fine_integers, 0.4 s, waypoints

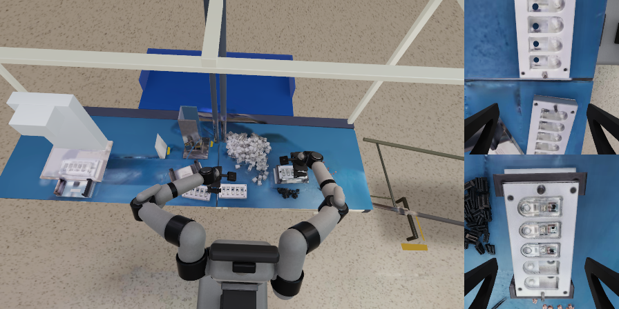R 525 -284 89, -2 12 -99, 100 8 -1, 89. L 406 123 99, 0 -13 -99, -100 -4 1, 89. Camera -99 39 1352, 48 1 -88, 6 -100 2
52477,-28440,8879,-20579,-22379,-1118,8917,40566,12293,9869,21948,-21045,1363,8859

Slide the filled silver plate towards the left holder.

52508,-28197,9933,-20544,-22326,-1278,8988,40346,13338,10565,21840,-20921,1377,9000
